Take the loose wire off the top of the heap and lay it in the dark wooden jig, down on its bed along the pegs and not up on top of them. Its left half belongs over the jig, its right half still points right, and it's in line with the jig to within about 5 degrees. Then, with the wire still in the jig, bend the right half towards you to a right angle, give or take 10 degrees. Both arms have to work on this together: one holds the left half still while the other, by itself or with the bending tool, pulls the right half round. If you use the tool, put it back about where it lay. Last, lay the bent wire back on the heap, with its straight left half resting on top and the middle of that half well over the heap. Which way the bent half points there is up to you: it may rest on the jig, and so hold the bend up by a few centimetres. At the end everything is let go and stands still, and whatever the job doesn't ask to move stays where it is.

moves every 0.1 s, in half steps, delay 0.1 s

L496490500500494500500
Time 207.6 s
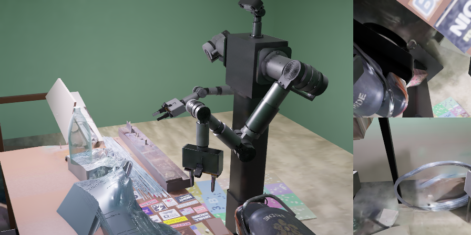C520 R469708812413537468467503594080e607681873 L525706608502600500412502547080e570683643

R498500504 L490478505500490502500
R496498504 L479454508500478502500
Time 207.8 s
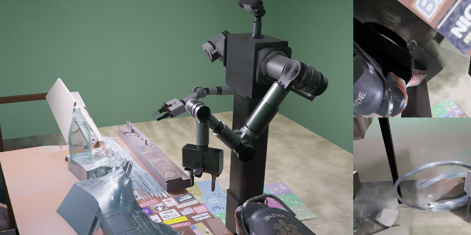C520 R469708812413537468467503594080e607681873 L525705608502600500410502544080e569682643

R498500502 L469436513500466502500
L452424519500458504500
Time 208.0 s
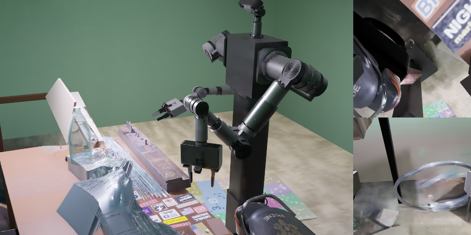C520 R469708812413537468467503594080e607681873 L523700609503600500406503534080e564678644

L442420522500454504500
L432426527500454504500e439434516
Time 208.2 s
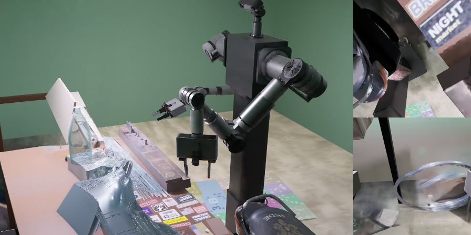C520 R469708812413537468467503594080e607681873 L518692610503600500401503516080e558672646

L425436530500452504500e447434517
L422448528498454504500
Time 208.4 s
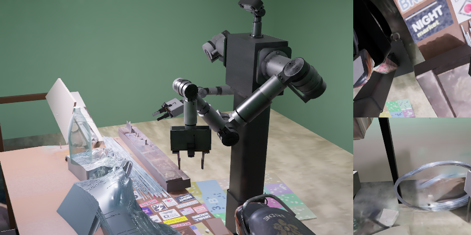C520 R469708812413537468467503594080e607681873 L512685613502600500400502496080e552665648

L419456532500456504500
L427468531502464502500
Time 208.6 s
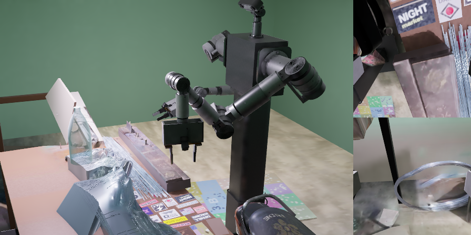C520 R469708812413537468467503594080e607681873 L504680615502600499403502477080e547658651

L434478529500472502500
L456486520500482502500e487478495
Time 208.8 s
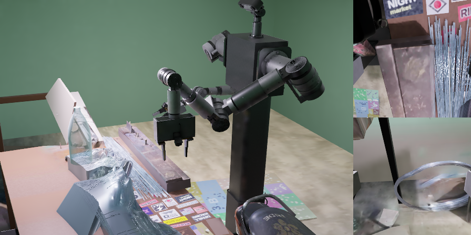C520 R469708812413537468467503594080e607681873 L496678618502600499407501464080e543653654

L473492515502492502500e496492482
L488496501
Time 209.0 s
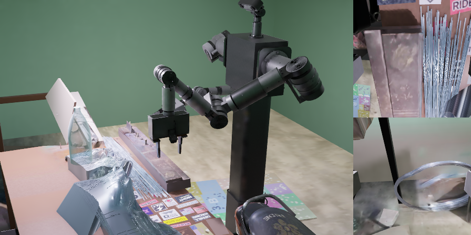C520 R469708812413537468467503594080e607681873 L492676620501600500409501458080e542650654

L494498503
L496500504
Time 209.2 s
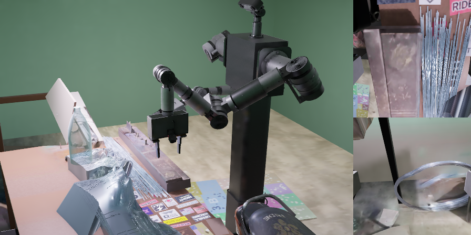C520 R469708812413537468467503594080e607681873 L492676620501600500410501457080e542650653

L498500504
hold
L496500502
L491504509500500500460
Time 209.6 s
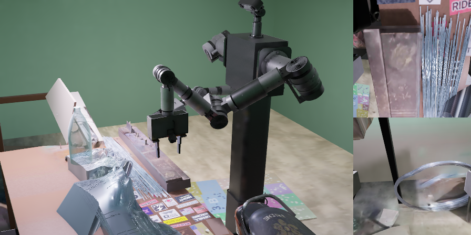C520 R469708812413537468467503594080e607681873 L492676620501600500410501457080e542650653

L485508515500498500460
L469518531500498500460
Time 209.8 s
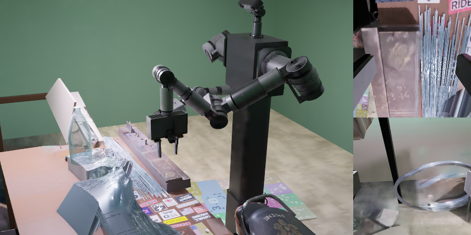C520 R469708812413537468467503594080e607681873 L491677621501600500410501457052e542650653

L454526547500498500474e500502502
L444530560500498500490e498500496
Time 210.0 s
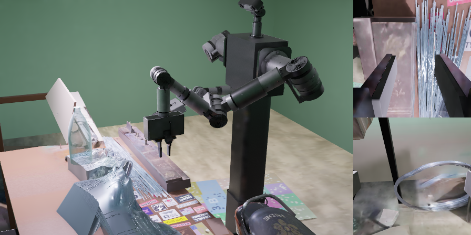C520 R469708812413537468467503594080e607681873 L486679625500600500410500455025e542650654

L437536558
L436538565500500500500
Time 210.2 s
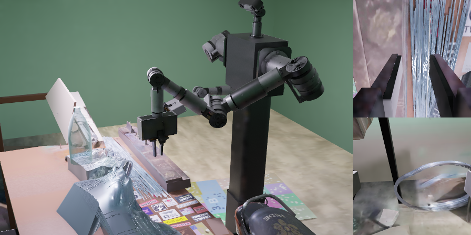C520 R469708812413537468467503594080e607681873 L478684632500600499411500454019e541649654

L436536567500498500500
L440544560
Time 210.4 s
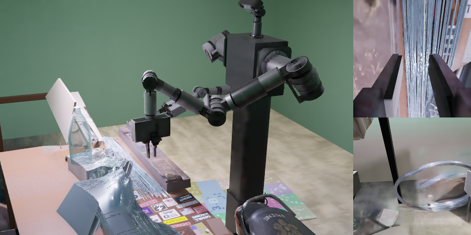C520 R469708812413537468467503594080e607681873 L472687638500600500412500453019e540647655

L443552556500498498500
L456564544
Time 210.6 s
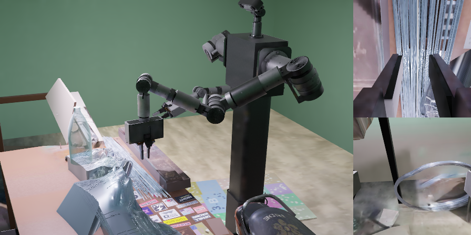C520 R469708812413537468467503594080e607681873 L465692645500600500412500452019e539644654

L467574531
L482570520
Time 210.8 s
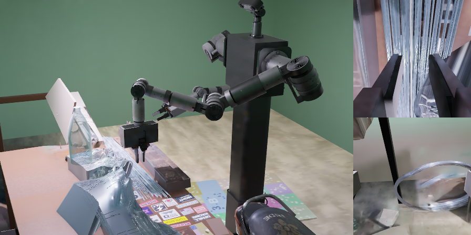C520 R469708812413537468467503594080e607681873 L460700649500600500412500452019e538641654

L495560509
L496540504e502508480
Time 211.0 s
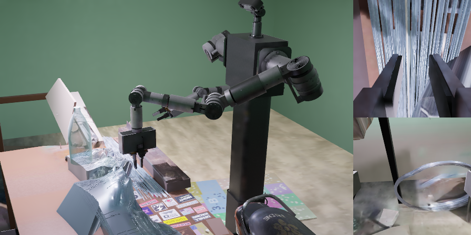C520 R469708812413537468467503594080e607681873 L458708651500600499412500452019e537641653

L500526502e502508476
L501514490
